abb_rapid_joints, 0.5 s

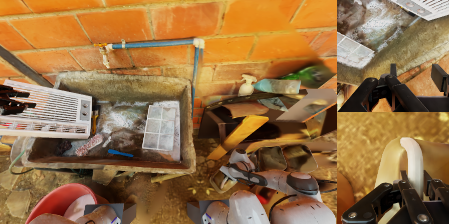R joints 99 -94 -154 -97 -91 127 65, 204 -547 -381, -47 5 -88, 68 65 -33, 25. L joints -20 -25 52 -121 -16 115 87, 469 530 426, 42 -40 -82, 76 64 8, 56. Camera 143 8 950, 46 -5 -89, -3 -100 5
T_ROB_R: MoveAbsJ [99.2,-94.3,-154.4,-97.0,-91.3,126.9,65.0], vmax, fine, tool0;
T_ROB_R: g_MoveTo 24.7;
T_ROB_L: MoveAbsJ [-20.5,-24.6,52.0,-120.7,-16.1,114.5,86.5], vmax, fine, tool0;
T_ROB_L: g_MoveTo 55.7;

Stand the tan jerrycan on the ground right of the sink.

T_ROB_R: MoveAbsJ [101.3,-99.1,-154.6,-92.9,-92.3,128.1,62.8], vmax, fine, tool0;
T_ROB_R: g_MoveTo 0.0;
T_ROB_L: g_MoveTo 54.7;
